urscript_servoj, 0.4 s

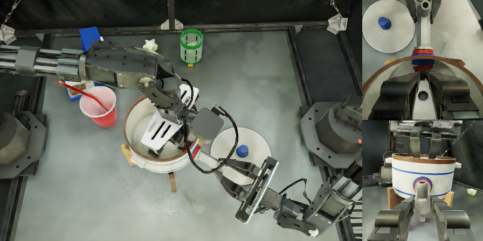R joints 54 21 39 -93 89 -33, -128 -104 157, 55 84 0, 83 -55 7, 22. L joints -7 16 -11 -9 69 32, -73 -22 186, -18 -28 -94, -84 55 0, 7. Camera -317 -14 778, 44 -1 -90, -3 -100 0
servoj([0.9404, 0.3681, 0.6788, -1.6164, 1.5558, -0.5807]) # right
rq_move(153) # right
servoj([-0.1141, 0.2879, -0.1953, -0.1537, 1.2029, 0.5517]) # left
rq_move(224) # left

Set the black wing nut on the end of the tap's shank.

servoj([0.9396, 0.3687, 0.6693, -1.6206, 1.5568, -0.2594]) # right
rq_move(255) # right
servoj([-0.1143, 0.2881, -0.1955, -0.1548, 1.2002, 0.5503]) # left
rq_move(255) # left
